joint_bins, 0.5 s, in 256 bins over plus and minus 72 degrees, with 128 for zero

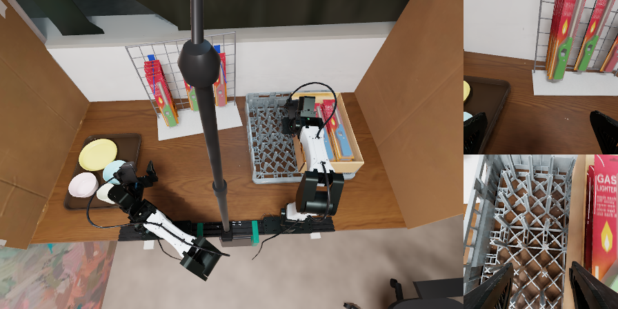R joints -7 82 69 -38 -8 -11, 384 -281 216, 63 4 -77, 9 -100 2, 49. L joints 53 20 8 -1 50 2, 223 337 200, 99 6 -13, 7 -99 12, 91. Camera -186 -19 976, 49 -1 -87, -4 -100 -1

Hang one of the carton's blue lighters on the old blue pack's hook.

112 141 147 109 125 114 141 128 128 128 128 128 128 255
